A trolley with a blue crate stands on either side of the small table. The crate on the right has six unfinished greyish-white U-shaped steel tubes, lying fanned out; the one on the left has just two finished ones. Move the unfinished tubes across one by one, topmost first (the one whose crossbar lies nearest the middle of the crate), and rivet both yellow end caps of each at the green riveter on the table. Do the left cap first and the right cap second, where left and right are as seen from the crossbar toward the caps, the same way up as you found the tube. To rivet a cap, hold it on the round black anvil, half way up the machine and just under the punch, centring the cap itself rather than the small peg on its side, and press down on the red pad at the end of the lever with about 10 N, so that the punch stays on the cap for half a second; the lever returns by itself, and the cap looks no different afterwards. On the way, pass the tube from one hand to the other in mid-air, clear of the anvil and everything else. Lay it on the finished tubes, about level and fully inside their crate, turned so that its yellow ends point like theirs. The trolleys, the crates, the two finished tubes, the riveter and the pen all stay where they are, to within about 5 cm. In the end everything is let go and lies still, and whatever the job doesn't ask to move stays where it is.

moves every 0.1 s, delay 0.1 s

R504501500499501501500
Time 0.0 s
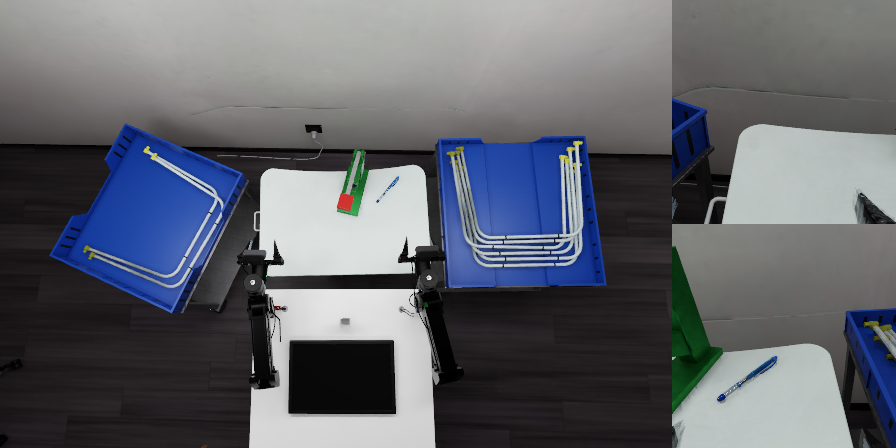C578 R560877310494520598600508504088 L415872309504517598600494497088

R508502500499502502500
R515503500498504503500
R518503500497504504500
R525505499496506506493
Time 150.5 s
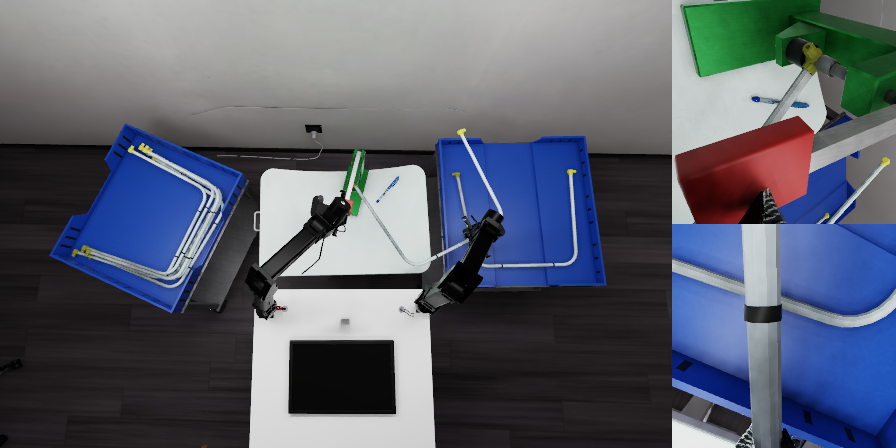C578 R615897311509599505544501410013 L494864338534581548522444580000

R474489490 L491463494495500502514
R458494486 L487464488493500503506
R443497485499504503490 L473484473488501505506
R438498486500508503490 L463502461484502505500
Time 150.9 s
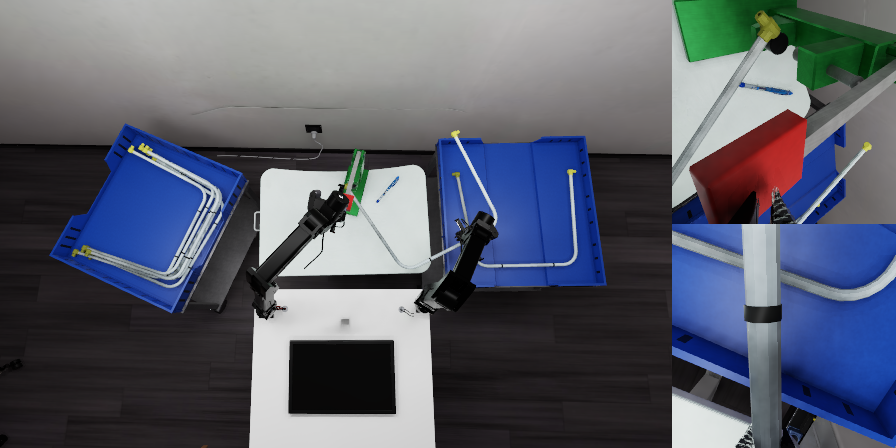C578 R605894307512599505544499410013 L491848336534582546523446581007

R433499488500514502490 L458509457483502504509
R431500488500517502490 L459509458485502502507
R429501488500520502490 L462515458484503502511
R429500487500522502490 L464519458483503503508
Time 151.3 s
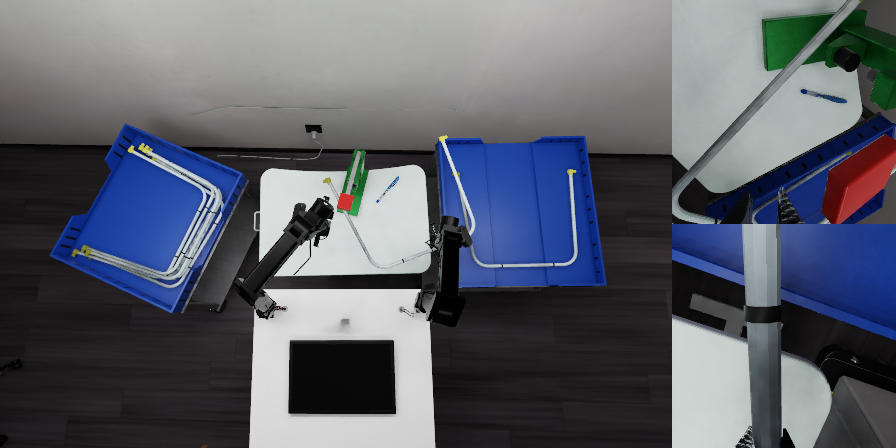C578 R580893303512599504532500405013 L477850321531591529526463589016

R430500487499523501490 L473529460482503503511
R431500487499523501490 L481537463482503503507
R432500488499523500490 L495541472484503502508
R432499490500523499490 L504541481486502501505
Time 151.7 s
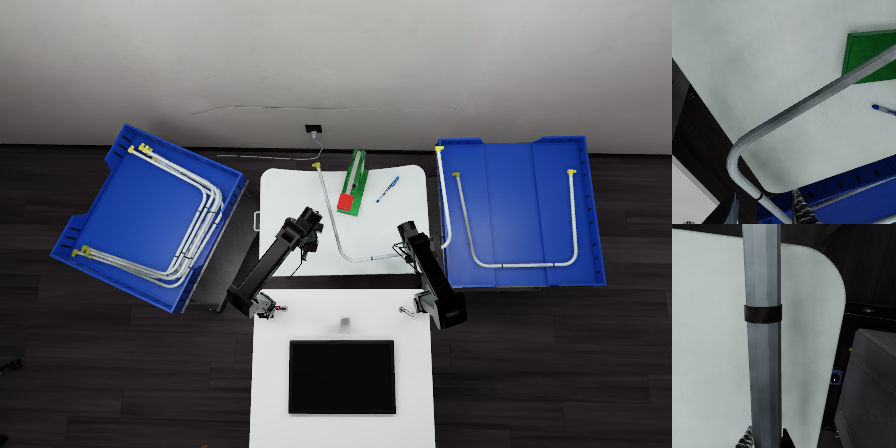C578 R552894297511599500511499401013 L468862308528596508530483594029

R432499490500523499490 L510537488489501500505
R433499490500522498490 L511534490491501500500
R440500491500520498490 L509527491492501500500
R446500492501519498490 L507523492493500500500
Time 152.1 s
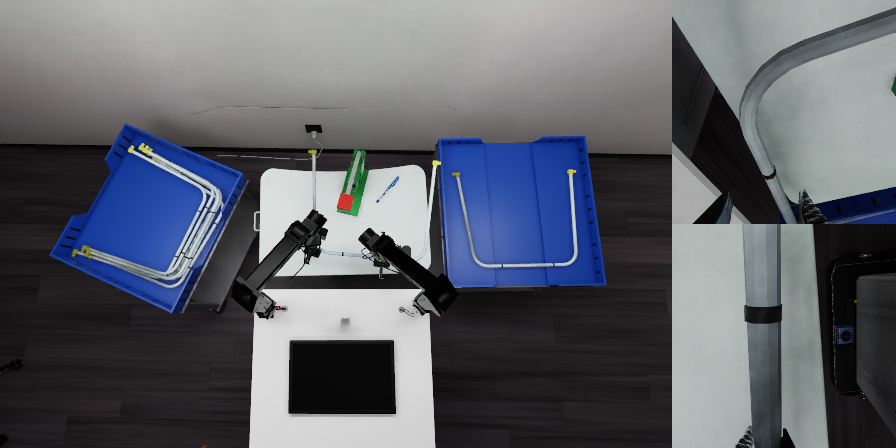C578 R524894293510599497487498401013 L471875304527596496533495594034

R458499494501516497490 L505516493494499500500
R467498495501512497490 L503511494495499500500
R481498497501508496490 L501506495496499500500
R489499498501506496490 L500504495497499500500
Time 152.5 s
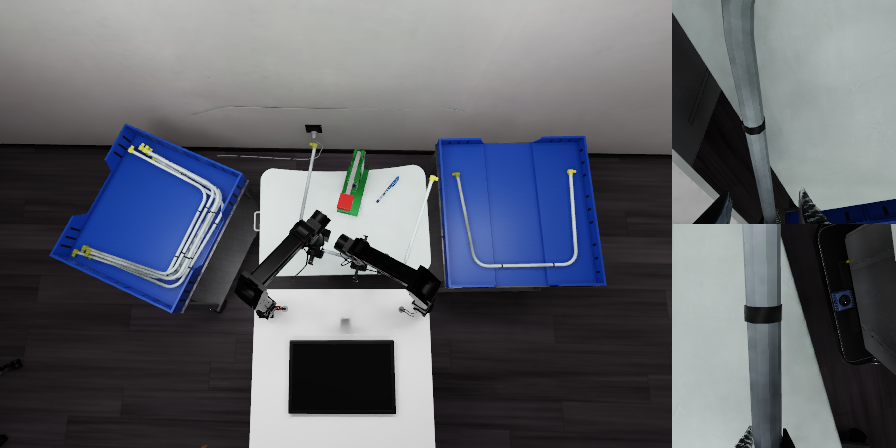C578 R506894290509599495471498404013 L473880303527596492533499594034

R498499499501503496490 L499502495
R504499500501501497490 L499502495
R506498500501500497490 L499501495
R507498501501500497490 L499501496
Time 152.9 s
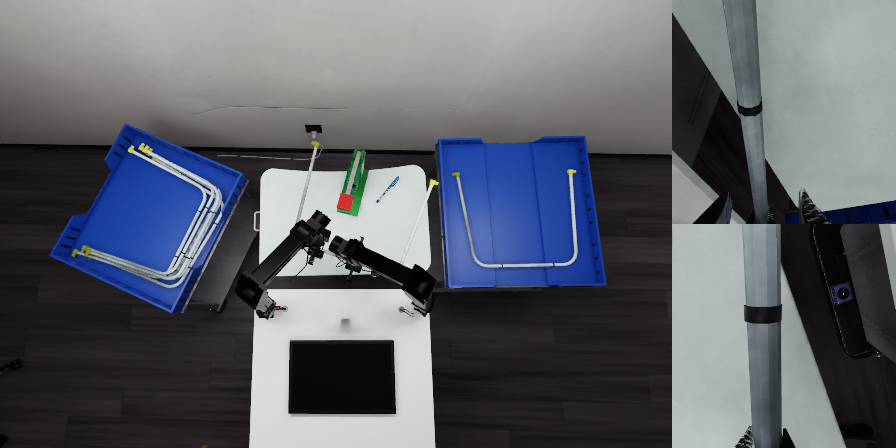C578 R503895289509599495467498406013 L473881303527596491533499594034

R507498501501500497490 L499500496
R507498501501500497490 L499501497
R506498501501500497490
R504499502
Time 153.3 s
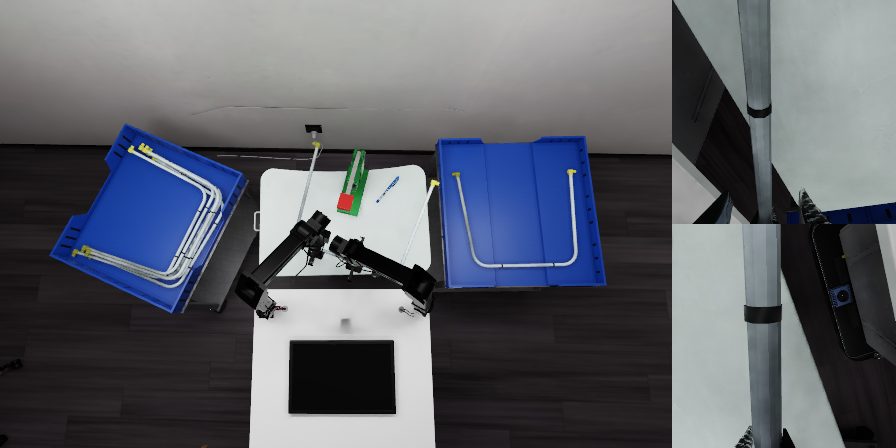C578 R504894289511599495467499406013 L473881302527596490533501595034

R502499502
hold
hold
hold
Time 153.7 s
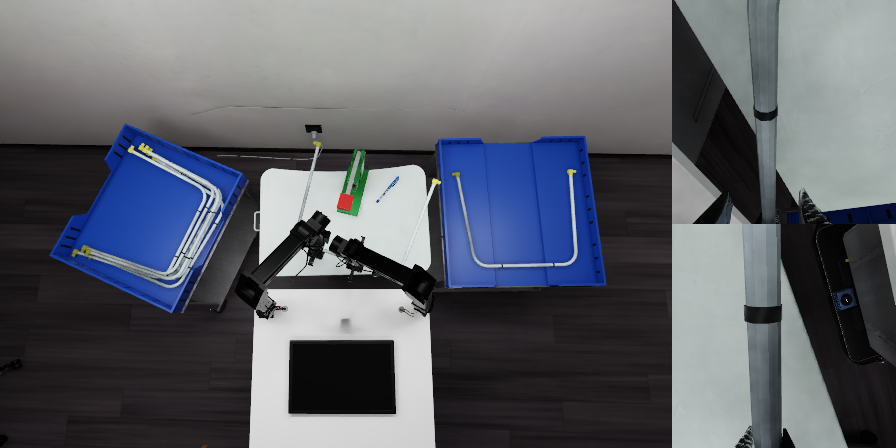C578 R504894290512599496467500406013 L473881302527596490533501595034

hold
L501505499
L502510498
L505519497499500501500
L508526497
L508528498
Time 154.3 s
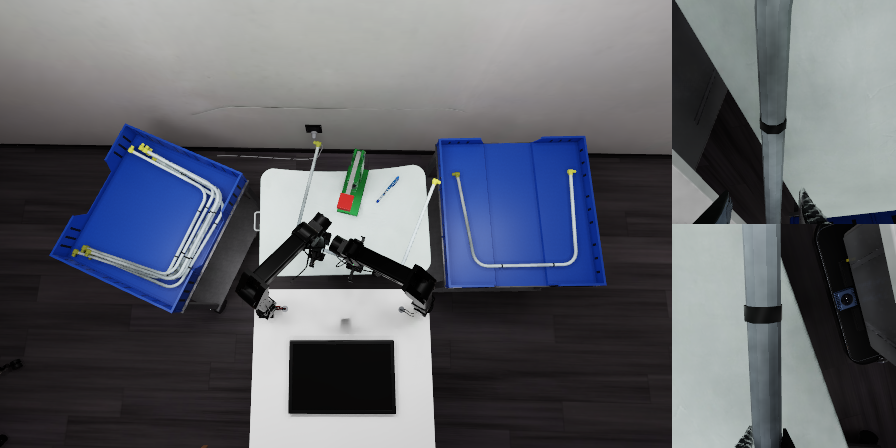C578 R504894290512599496467500406013 L474886300526596488533503594034

L508524500
L507518501
L505514501
L502508502501500500466
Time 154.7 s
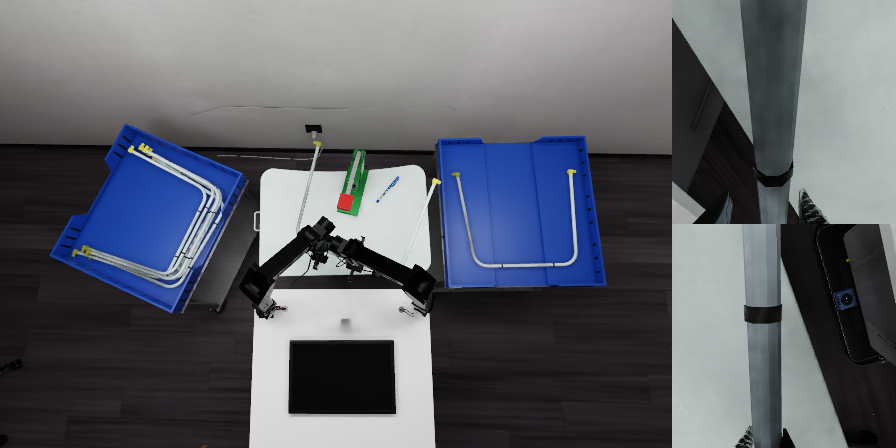C578 R504894290512599496467500406013 L476894299527596487533503594034

L501504503501500500466
L500502502500500500481
L499501500499500501489
L499501500500500501489
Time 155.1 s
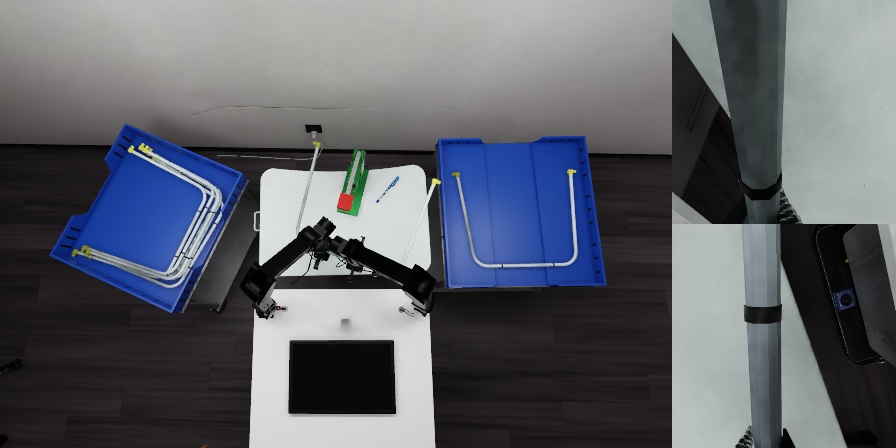C578 R505894289512599496467500406013 L477895299527596488533502594013

L499501501500500501489
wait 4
R500500500500500500522
R500500500500500500522
R499500499499499500517
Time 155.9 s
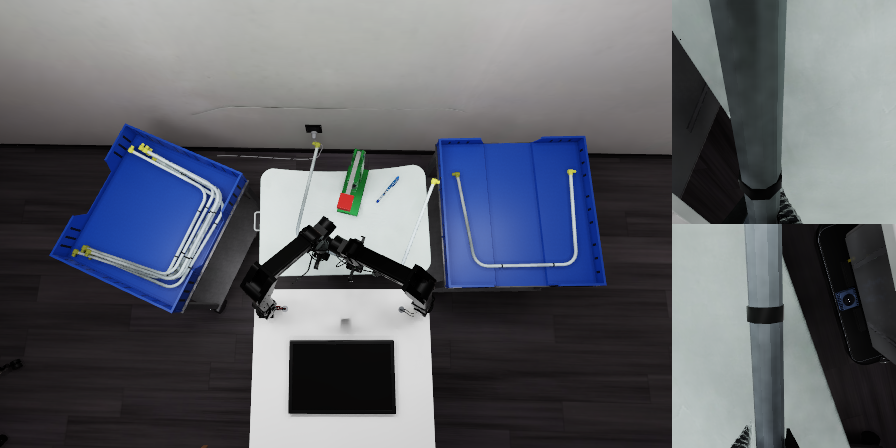C578 R505894290512599497466502406023 L476896299525596487532504595013

R499501495497499501500 L506497502501501497490
R500501494497499501500 L507497503501501496490
R500502495 L506497502501501497490
R500501497 L504497501
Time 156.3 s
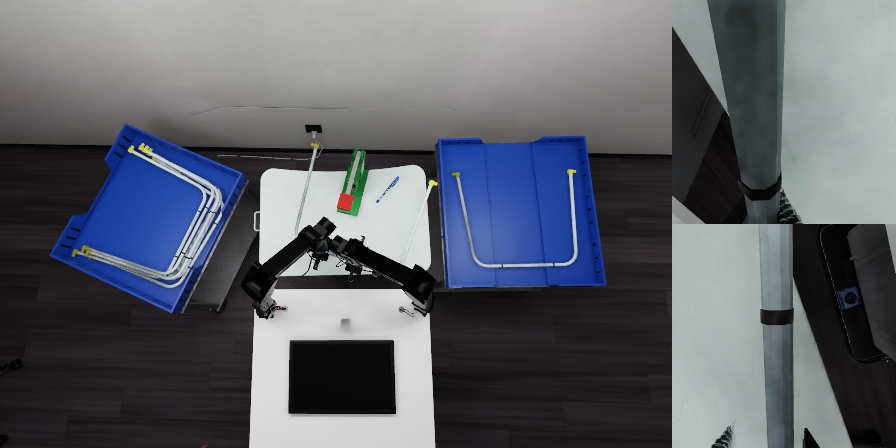C578 R504894290512599497466501406033 L476896299525596487532505595013

R500495498 L502498501
R500489498
R500478501 L494499499
R500470503501499500500 L486499498
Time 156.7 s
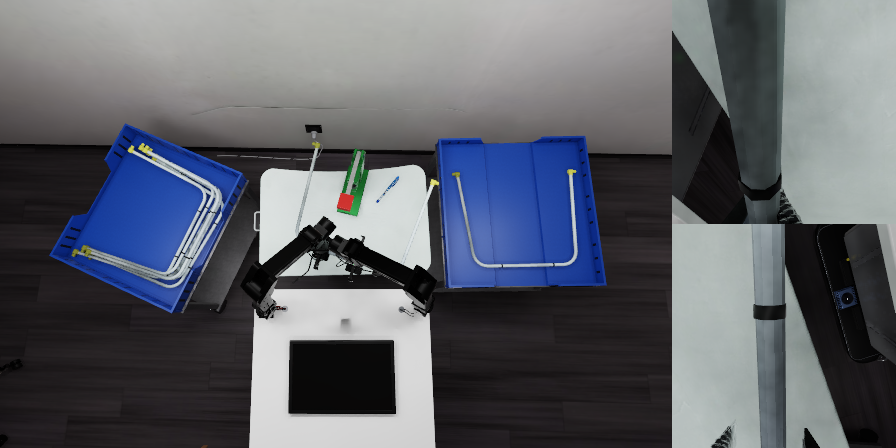C578 R504891290512599496467500406033 L476896299526596487533504594013

R502461511505498500500 L470500495
R505456519509496501500 L458501493
R506452527513495501492 L444501490500500500490
R506451530514494501492 L436501488
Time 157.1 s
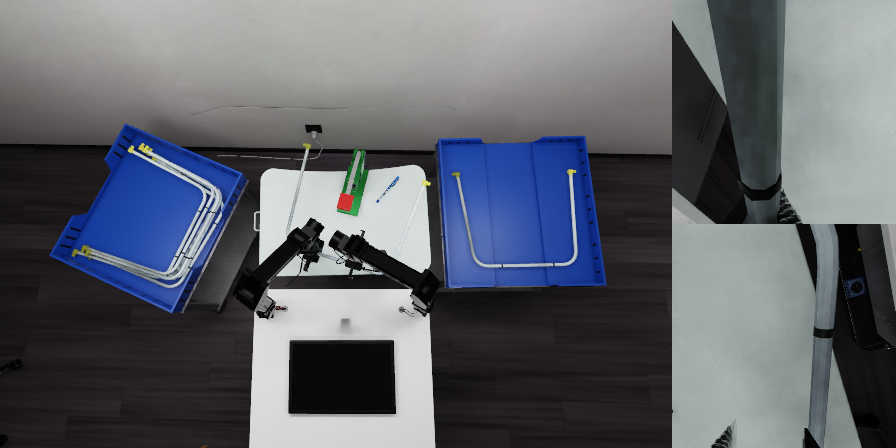C578 R503876295508600504469506405032 L465895297527596489532502595013

R505451533515494501491 L431501486
R504451535516493501495 L431501485500502500490
R499455540517493501491 L433501485499504499490
R495461544517493501493 L435501486499504498490
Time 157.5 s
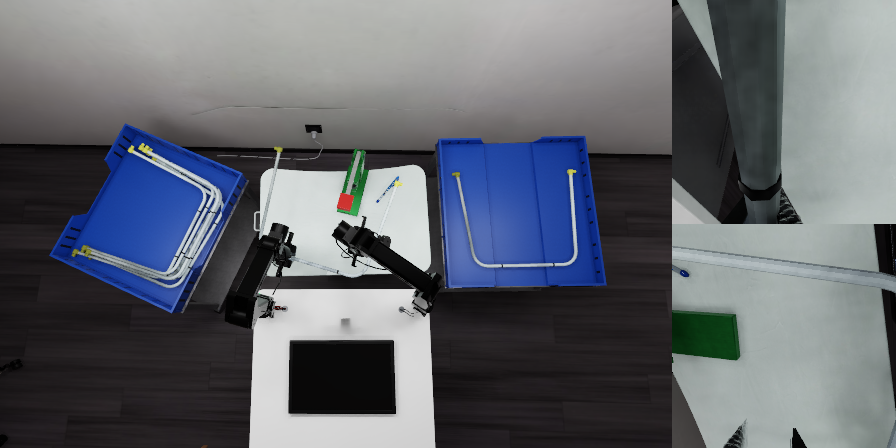C578 R503857308502597524476524406021 L438895293527596492530500595013

R489474548516493500490 L437501487498505498490
R485483550516493501493 L439500488498506498490
R482492547515494501494 L438500494498507497490
R481495543514494502500 L436500499499508497490
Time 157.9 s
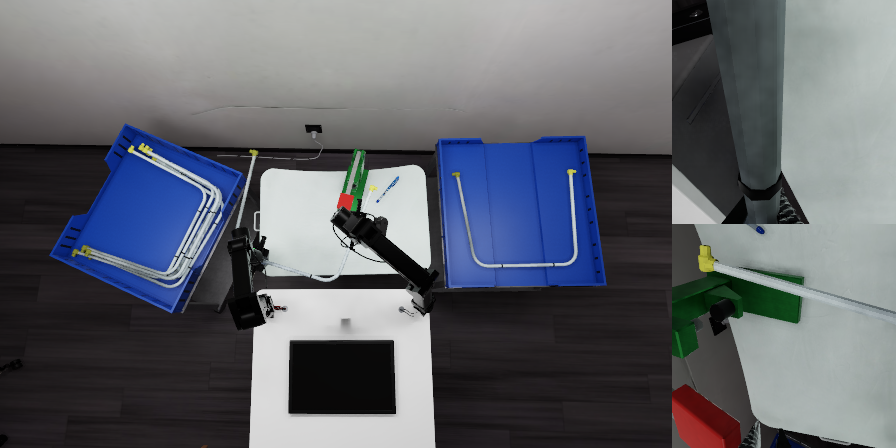C578 R499848324497591541482540410008 L413895290527596492531500595013

R483497536511496501500 L442500504499508498490
R486497531510497501500 L450500507498509497490
R490498523508498501496 L467500510497507496490
R493497518506499501500 L480500511497505496490
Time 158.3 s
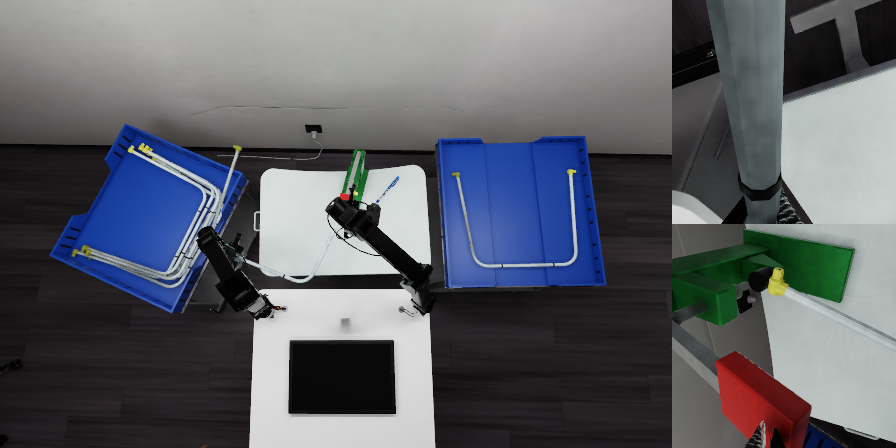C578 R493848335493586551486549414002 L389895294525597491538498592013

R496497511504499501500 L497499509497502496490
R498498507503500500500 L506500506497500496490
R499498505 L510500500496499496490
R499498504 L509500496496498496490
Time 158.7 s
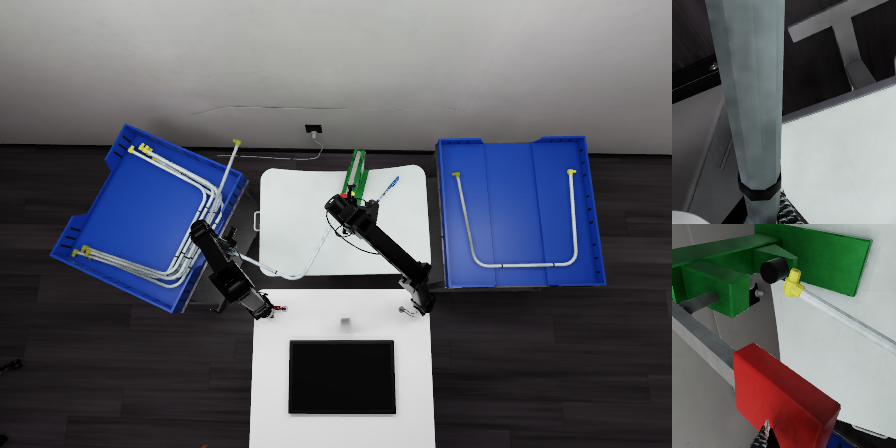C578 R491848338491585553487551415000 L384895300524597490543498590013

R499498504 L507499494496497496490
R499498504 L507500494497498496490
R499498504 L507500494497498496490
R499499502 L507500494497498496490
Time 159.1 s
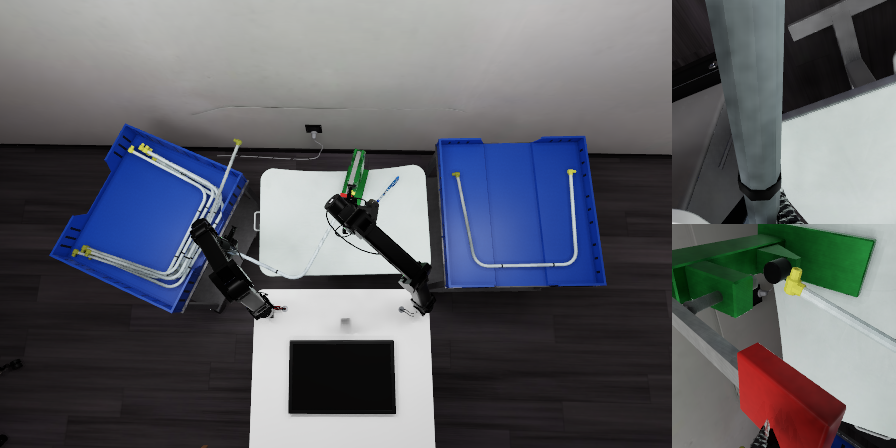C578 R491848338492584554487552416000 L385895300525596490543499590013

L506500495498498497490
L504500497
L502500498
hold
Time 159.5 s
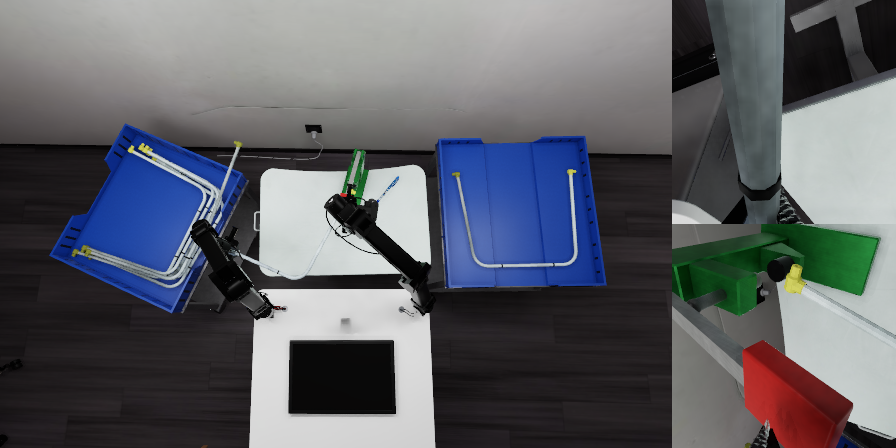C578 R491847339491583554486553416000 L386895299527596488541499591013

hold
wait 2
L501499503
L502498505
L504498511
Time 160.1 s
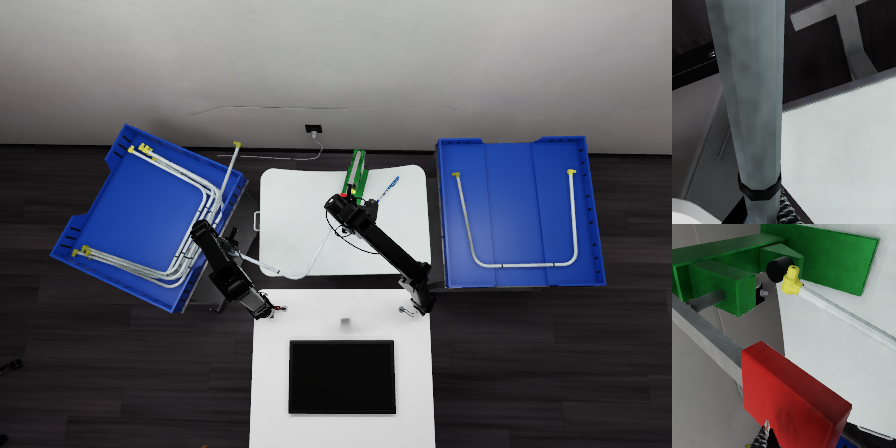C578 R491848339492584554487553416000 L387895299528595488541499591013

L505498515
L506499516
L506500515
L505501513
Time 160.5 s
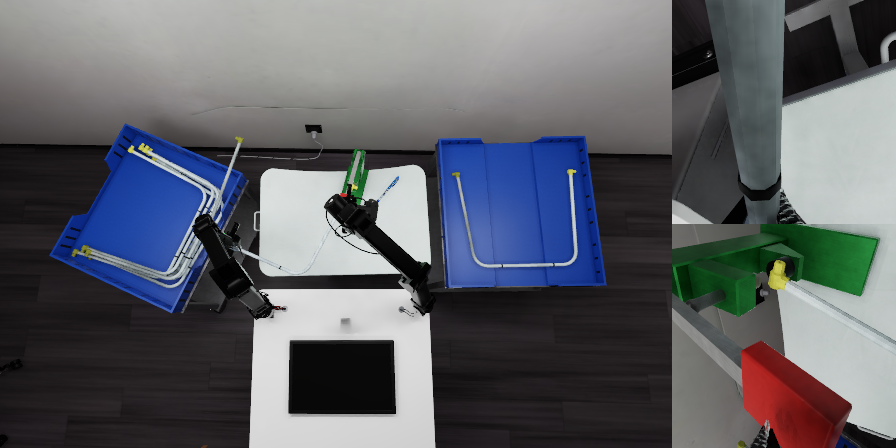C578 R491848339492584554487553416000 L388894304527595488541499591013

L503501510
R500505500 L501502506
R500511500 L500504503
R500522499 L500505503
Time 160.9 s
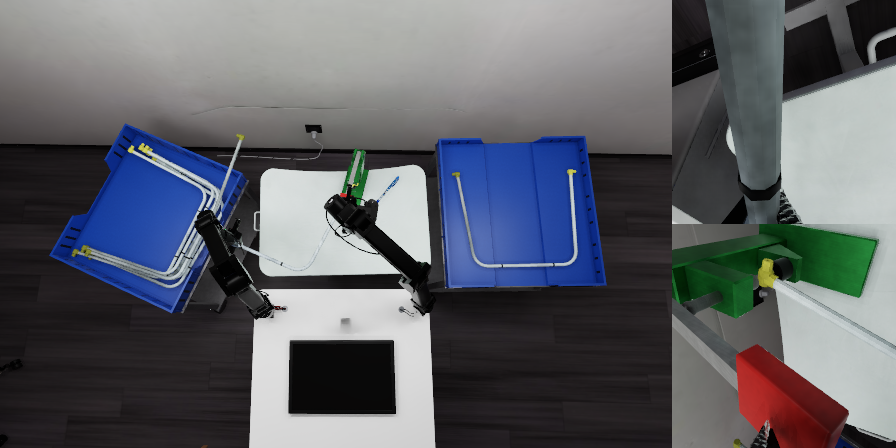C578 R491849339492584554487553416000 L389895306528595488541500591013

R499529499 L500506503
R498538498 L500506502
R498539498 L500506501
R498535498 L500505502
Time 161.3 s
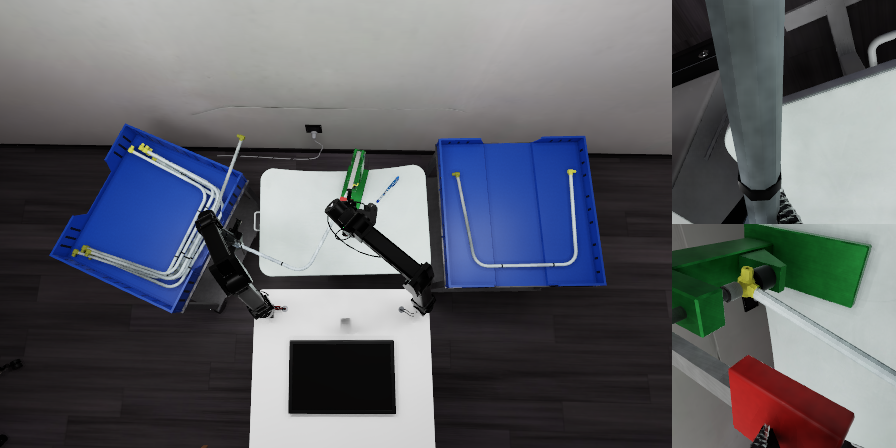C578 R491861338492583554487553416000 L389896307528595488541500591013

R498532498 L499503502
R498526498 L499502502
R498526496 L500502502
R498525494494499500500 L500502502
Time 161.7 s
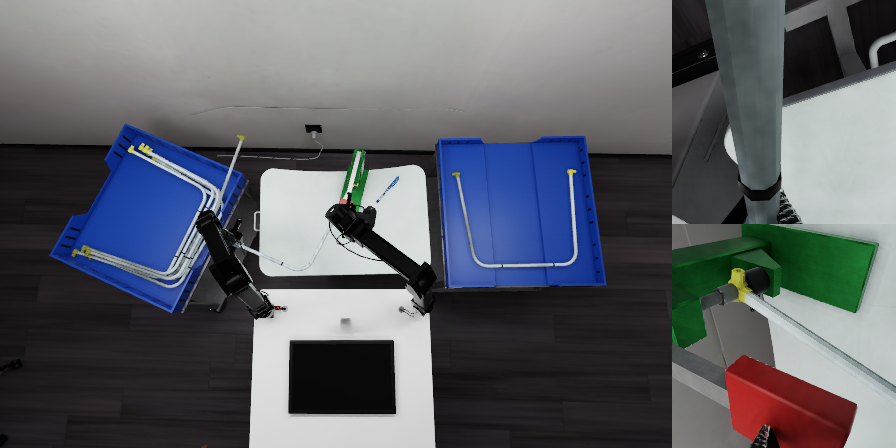C578 R491867339491580560485558420000 L389897307528595488541500591013

R499524492492498499500 L500502502
R500525491491498498500 L500501502
R500525491491498498500 L499501502
R501525490491498498500
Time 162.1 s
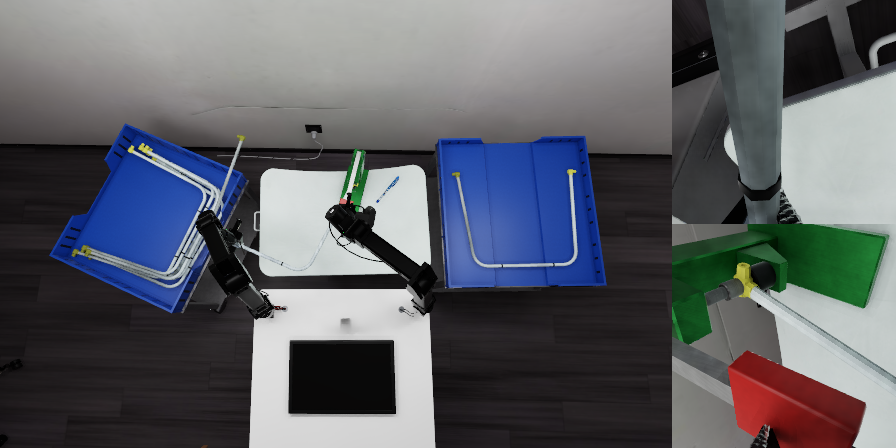C578 R490867340490578562484560422000 L389897307528595488541500591013

R501525490491498498500
R501525490490498498500
R501525490490498498500
R501525490490498498500
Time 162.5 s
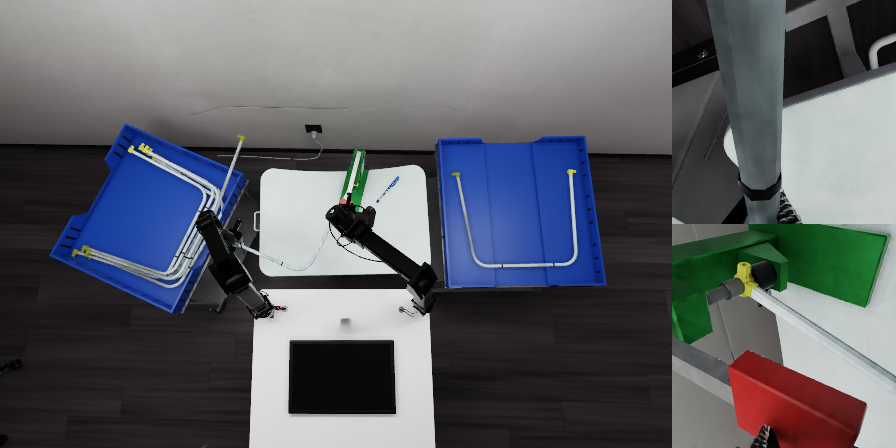C578 R490867340490578562484560422000 L389897307528595488541500591013

R501525490490498498500
R501525490490498498500
R501525490490498498500
R501517490490498498500
R501509491490498498500
R501491492491498498500
R503473493493498498500
R506454495495499498500 L498494495
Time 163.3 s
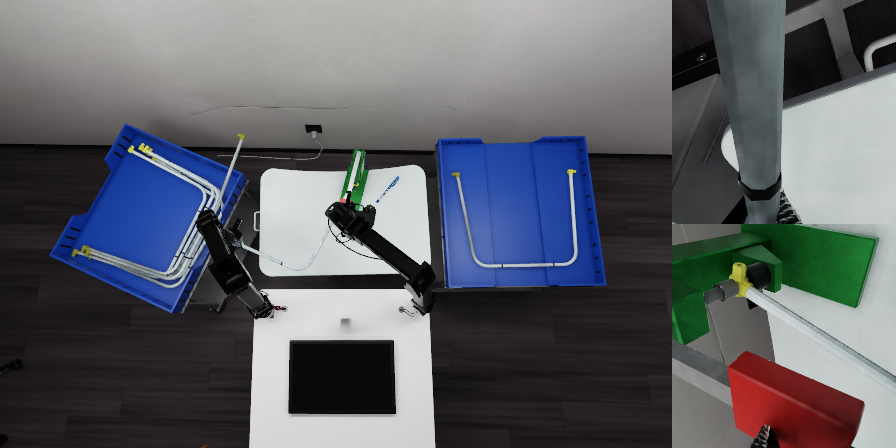C578 R490863339490581558485556419000 L389897308527596489541499591013

R510448496496499498500 L495489492
R536471489495499498500 L484489480499497499490
R559495482494499497500 L475492469499496500490
R570508482494499498514 L464497469499489500490
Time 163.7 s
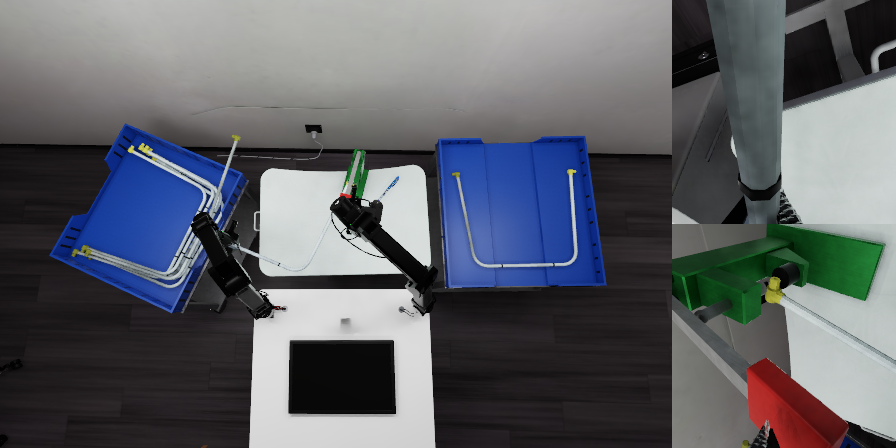C578 R498848338491583556486554417000 L385895304528595490538498593013

R567510483495498499506 L457500475499484500490
R562517481495497499500 L454503488500478499490
R561519481494497499500 L455503497500476499490
R561520481494497499500 L459503504500474498490
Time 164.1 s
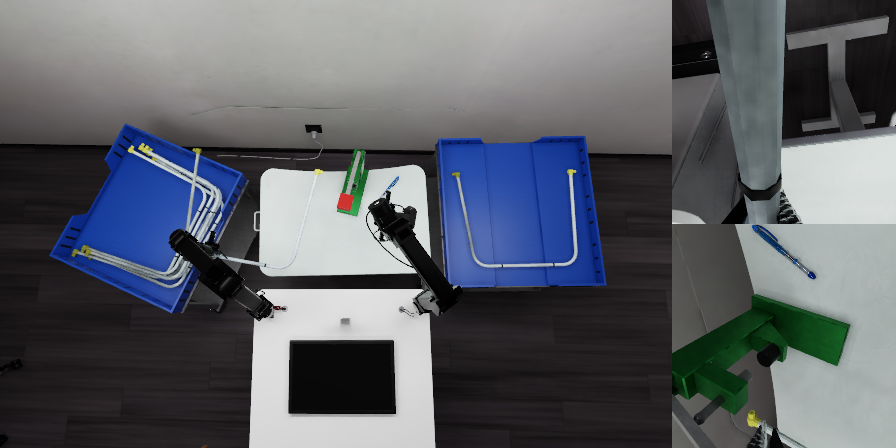C578 R527852332494587550487549414003 L368895296529596496515499599013

R561520480494496499505 L461503507501472498490
R561521480494496499506 L463504507501471498490
R561521480494496499505 L463503507501471498490
R561521481493495499500 L463503508500471499490
